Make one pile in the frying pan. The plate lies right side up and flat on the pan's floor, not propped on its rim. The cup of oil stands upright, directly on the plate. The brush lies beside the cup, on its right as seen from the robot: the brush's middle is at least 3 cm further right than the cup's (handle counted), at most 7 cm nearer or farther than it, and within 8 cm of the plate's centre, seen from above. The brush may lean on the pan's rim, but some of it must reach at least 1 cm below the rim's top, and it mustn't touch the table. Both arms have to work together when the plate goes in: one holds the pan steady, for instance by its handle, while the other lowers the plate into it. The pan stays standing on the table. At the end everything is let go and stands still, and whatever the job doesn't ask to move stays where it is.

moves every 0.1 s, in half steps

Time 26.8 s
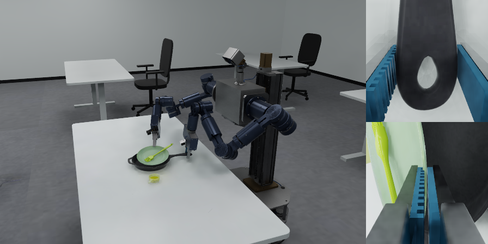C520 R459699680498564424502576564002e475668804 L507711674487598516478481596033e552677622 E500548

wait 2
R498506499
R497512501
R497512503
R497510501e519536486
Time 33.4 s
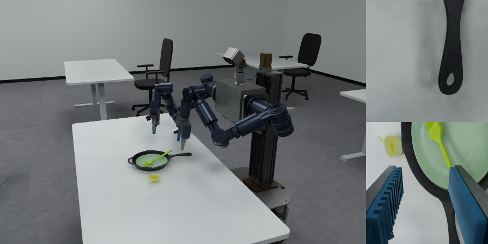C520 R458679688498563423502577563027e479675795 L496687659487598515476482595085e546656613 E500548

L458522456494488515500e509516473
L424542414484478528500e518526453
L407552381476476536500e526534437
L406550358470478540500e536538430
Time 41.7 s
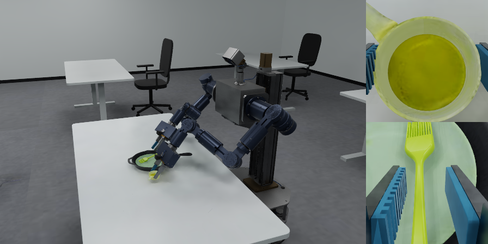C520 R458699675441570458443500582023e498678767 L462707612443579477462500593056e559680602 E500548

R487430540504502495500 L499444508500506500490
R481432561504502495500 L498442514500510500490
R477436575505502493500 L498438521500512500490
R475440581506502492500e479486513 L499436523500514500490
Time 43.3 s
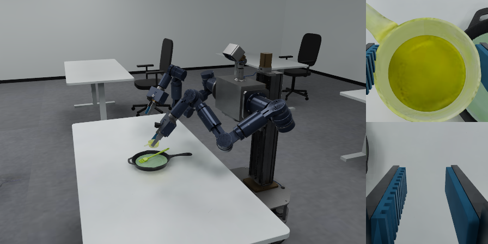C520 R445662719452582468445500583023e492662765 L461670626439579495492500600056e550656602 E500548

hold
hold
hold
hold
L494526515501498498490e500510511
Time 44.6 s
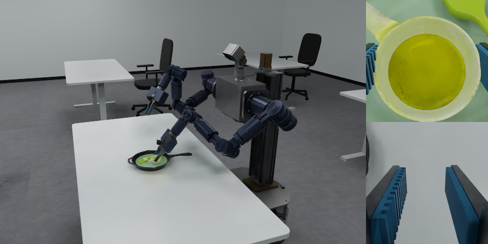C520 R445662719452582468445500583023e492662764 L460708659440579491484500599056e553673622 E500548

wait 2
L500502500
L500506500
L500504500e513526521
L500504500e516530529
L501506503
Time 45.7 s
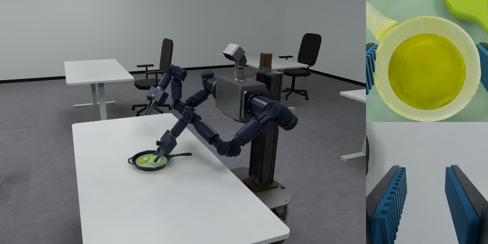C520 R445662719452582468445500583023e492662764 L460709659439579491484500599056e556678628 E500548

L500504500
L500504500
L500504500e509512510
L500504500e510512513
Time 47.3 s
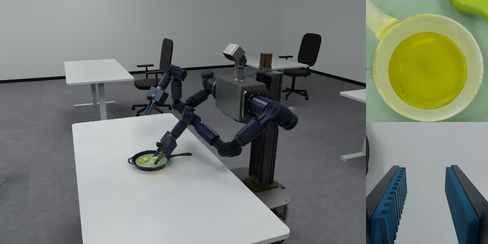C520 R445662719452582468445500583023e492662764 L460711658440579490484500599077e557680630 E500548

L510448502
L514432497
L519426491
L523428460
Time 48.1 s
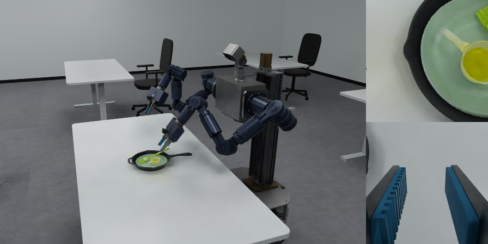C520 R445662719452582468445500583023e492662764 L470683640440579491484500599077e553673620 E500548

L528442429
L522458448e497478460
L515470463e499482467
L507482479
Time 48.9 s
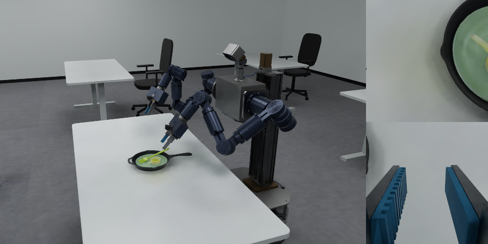C520 R445662719452582468445500583023e492662764 L474674629440579491483499599077e552669613 E500548

hold
hold
hold
hold
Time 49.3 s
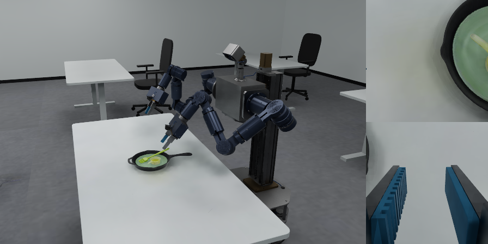C520 R445662719452582468445500583023e492662764 L474674629440579490483499599077e552669613 E500548

hold
hold
hold
hold
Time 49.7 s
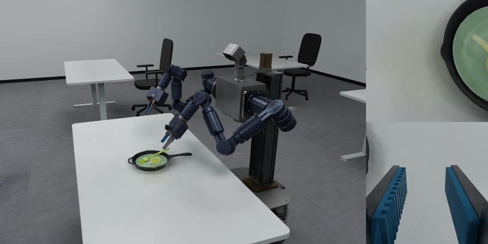C520 R445662719452582468445500583023e492662764 L474674629440579490483499599077e552669613 E500548

done
